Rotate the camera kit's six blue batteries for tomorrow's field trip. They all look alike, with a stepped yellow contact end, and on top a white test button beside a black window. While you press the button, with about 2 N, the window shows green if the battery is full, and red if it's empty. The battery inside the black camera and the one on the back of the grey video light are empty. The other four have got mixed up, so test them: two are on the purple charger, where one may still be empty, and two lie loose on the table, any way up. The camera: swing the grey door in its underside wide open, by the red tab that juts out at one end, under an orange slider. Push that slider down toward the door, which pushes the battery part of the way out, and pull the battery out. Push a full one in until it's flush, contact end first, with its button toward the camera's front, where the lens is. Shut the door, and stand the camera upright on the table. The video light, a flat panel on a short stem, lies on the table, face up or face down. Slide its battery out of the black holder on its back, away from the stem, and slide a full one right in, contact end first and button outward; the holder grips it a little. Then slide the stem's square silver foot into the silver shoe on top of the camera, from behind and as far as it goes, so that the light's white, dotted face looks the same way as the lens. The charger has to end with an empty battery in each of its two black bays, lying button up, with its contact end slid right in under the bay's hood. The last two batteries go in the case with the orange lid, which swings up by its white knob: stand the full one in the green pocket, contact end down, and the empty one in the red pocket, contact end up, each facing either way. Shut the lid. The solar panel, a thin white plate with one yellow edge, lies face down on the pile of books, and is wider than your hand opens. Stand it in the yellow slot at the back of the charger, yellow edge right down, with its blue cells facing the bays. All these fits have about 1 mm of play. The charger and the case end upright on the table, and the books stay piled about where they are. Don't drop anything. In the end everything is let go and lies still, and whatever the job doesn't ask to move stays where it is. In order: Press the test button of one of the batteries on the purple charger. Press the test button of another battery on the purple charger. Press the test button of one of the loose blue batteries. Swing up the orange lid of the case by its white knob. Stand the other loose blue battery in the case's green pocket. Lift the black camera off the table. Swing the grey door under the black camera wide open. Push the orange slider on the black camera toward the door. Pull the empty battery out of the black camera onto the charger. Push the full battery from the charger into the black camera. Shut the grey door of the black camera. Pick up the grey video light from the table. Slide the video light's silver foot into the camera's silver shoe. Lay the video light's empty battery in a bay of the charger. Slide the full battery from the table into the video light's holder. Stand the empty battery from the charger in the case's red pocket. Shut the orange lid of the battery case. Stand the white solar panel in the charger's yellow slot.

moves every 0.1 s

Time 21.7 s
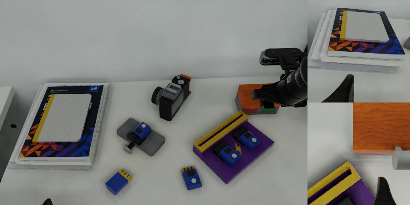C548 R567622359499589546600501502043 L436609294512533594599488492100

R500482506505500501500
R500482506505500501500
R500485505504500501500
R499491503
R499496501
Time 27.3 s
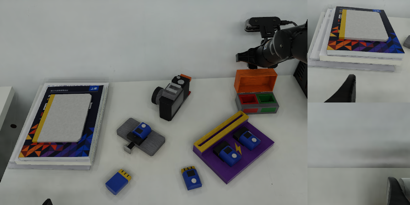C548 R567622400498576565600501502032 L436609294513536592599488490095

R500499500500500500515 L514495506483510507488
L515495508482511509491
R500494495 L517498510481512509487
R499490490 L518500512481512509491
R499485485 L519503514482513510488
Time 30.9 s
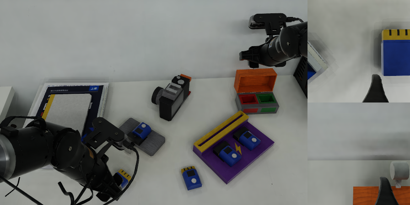C548 R567617395499576565600501501040 L468632314518597516575497434054

L503514505
L503516506501499500500
L504514507
L503512506
L502511504
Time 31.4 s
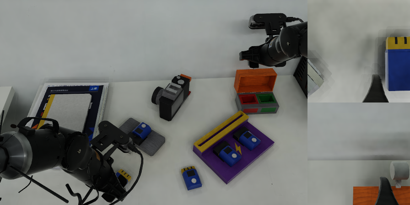C548 R567617395499576565600501501040 L470637316518597516575497434054

L501510503
L501508502
L500508501
L500509501
L500509501
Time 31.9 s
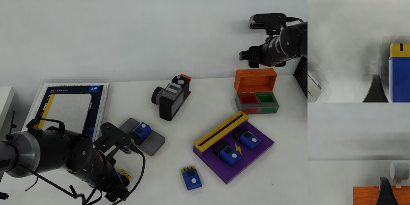C548 R567617395499576565600501501040 L471639317518597517576497435054

L500507500
L499504499
L499503499
L499503498
L499502498
L498502498
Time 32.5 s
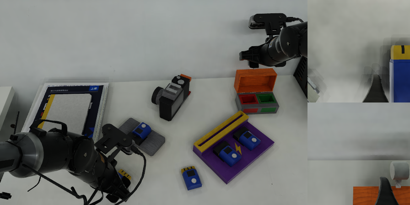C548 R567617395499576565600501501040 L471641317518597517576497435054

L498502499501499500468
L499500500501499500468
L500500501501499500480
L500499500501500500489
L500499500500500500489
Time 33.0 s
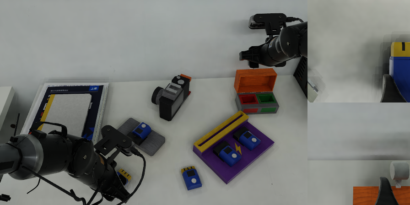C548 R567617395499576565600501501040 L471641317518597517576497435034

L500499500500500500489
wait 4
L499492500
L499485501
L499479501
L500476503501499499490
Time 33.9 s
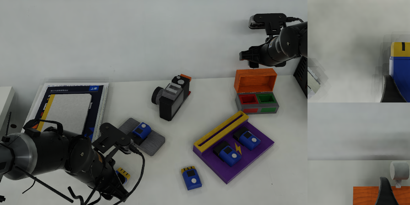C548 R567617395499576565600501501040 L470638316518597517576497435034

L514478505
L528481507501497498490
L528486506
L531489505
L534491502499497499490
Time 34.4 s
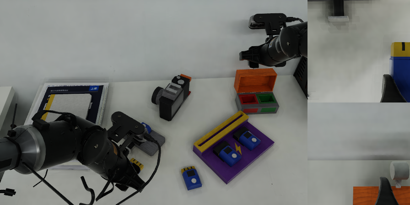C548 R567617395499576565600501501040 L480631317520596519578496437034

L538490502499497499490
L541491500500496499490
L542493498500496500490
L542494496499496500490
L542497494499496500490
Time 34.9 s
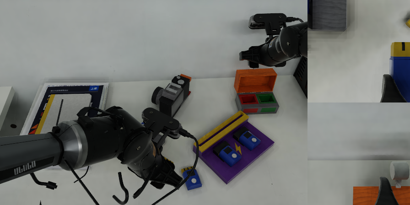C548 R567617395499576565600501501040 L498628316520596520580495440034

L542499493499496500490
L542501492500495500490
L541504489500495501490
L541506487500495501490
L540507486500495501490
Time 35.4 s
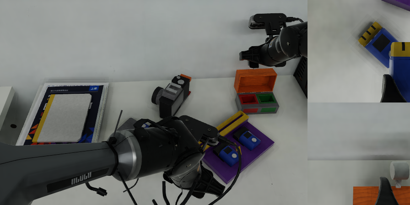C548 R567617395499576565600501501040 L515629311519596520583495445034

L538510486500495501490
L534510486500495501490
L528511488500496501490
L519507492
L514508495
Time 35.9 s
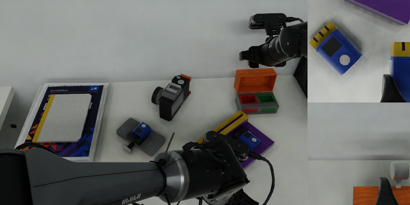C548 R567617395499576565600501501040 L526633305517596521586496449034

L512509496501498501490
L511510497
L510509498
L507508500
L505507502
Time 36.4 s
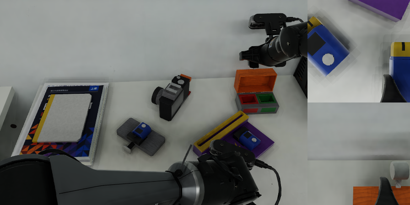C548 R567617395499576565600501501040 L529638303515597521587498451034

L504507503
L504508503
L504507503
L502506502
L501504502
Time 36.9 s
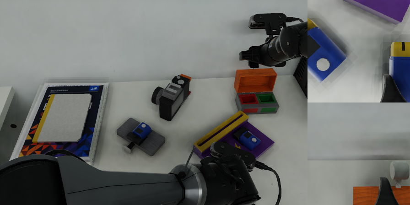C548 R567617395499576565600501501040 L530640303516596522587497451034

L501503501
L501502501
L501502501
L500502501
hold
hold
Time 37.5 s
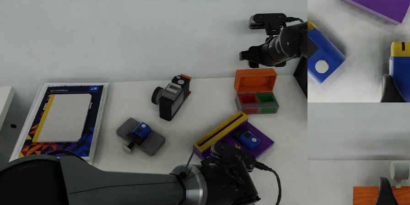C548 R567617395499576565600501501040 L530640304516596522587497450034

hold
hold
L500500500500499500521
L500500500500499500521
L500500501500500500515
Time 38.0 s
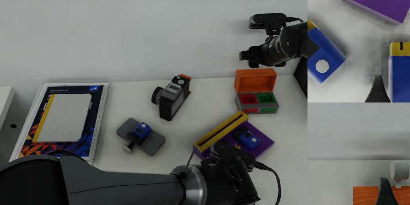C548 R567617395499576565600501501040 L530640304516596522587497451052

hold
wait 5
L499494498
L498488496
L497483495
L496479493
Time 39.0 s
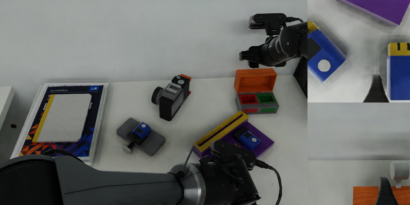C548 R567617395499576565600501501040 L530639304516596523587497451054

R488501492498494496500 L490477505500497499500
R476502484496488492500 L484476517500493498500
R476502484496488492500 L485482518500493498500
R476501483497486491500 L481484523501492498500
R478501483497486491500 L477486527501491499500
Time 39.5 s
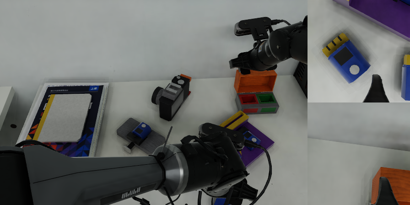C548 R558617389496579561599494515040 L525631311517595526590496457054

R478502482497486491500 L476486527501490499500
R479502481497486491500 L473486529500489499500
R478502480497486491500 L470487530500488499500
R478502480497486490500 L469488530501488499500
R479502480497486490505 L468489529501488499500
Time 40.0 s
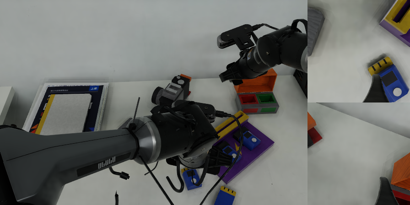C548 R549618381494582557593483534041 L515627324514594530596495471054

R480502479497486490505 L467490528500488499500
R481503479497486491500 L466491527500489499500
R482503478497485491500 L465492526500488499500
R482503478497485491500 L463493524500488499500
R483503478497485490500 L464494523500488500500
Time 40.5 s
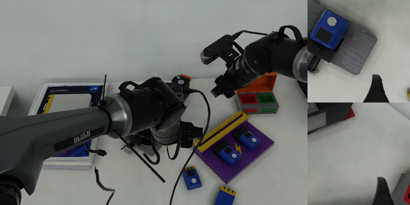C548 R541619372493585552581475553044 L502624336510594533599494486054

R484503478498485490500 L463496522500488500500
R485503477498485491500 L462497522500488500500
R485504477498486491500 L462498521500488500500
R486504477497486491500 L461501519499488500500
R486504477497485490500 L461504518498488500500
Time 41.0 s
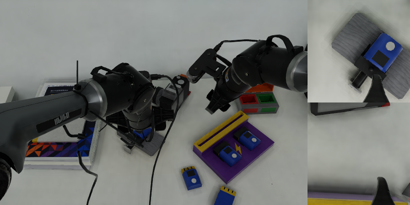C548 R534620363493588547566469568044 L486624346504594535600495502054

R488504477497485491500 L462506516498489500500
R487505474497483489505 L476505509498492500500
R486506470497481488505 L489504503499496500500
R486507467497479487500 L498503499
R486507465497478487500 L501502498
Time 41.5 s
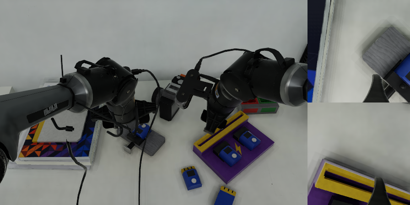C548 R528622351494591542541464584049 L478625350500594534599496511054

R488507466497478487500 L501502498
R490507466497479487500 L501502498
R492508467497479487500 L501501498
R493508467497479486500 L501501498
R494508467497478486505
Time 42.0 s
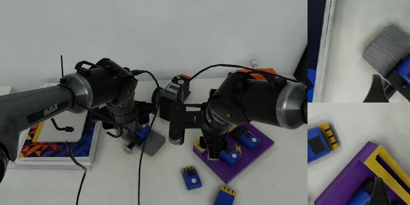C548 R524625337498593537508464593050 L478626350500594534599496511054

R495508467497478486505
R497509468497478487500
R499509468496478487500
R501509469496478487500
R502508469497478486500
